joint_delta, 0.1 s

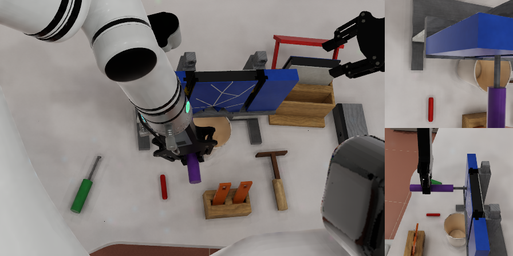R joints 48 69 66 58 116 -87 -263, 366 -157 255, -3 65 -76, 100 5 0, 38. L joints -81 -67 177 106 -96 -25 -79, 249 53 159, -2 -36 -93, 6 -93 36, 17. Camera -2 201 860, 38 -20 -90, -8 -98 18

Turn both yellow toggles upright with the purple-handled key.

R500501499499498498500501 L448459469472500400450483
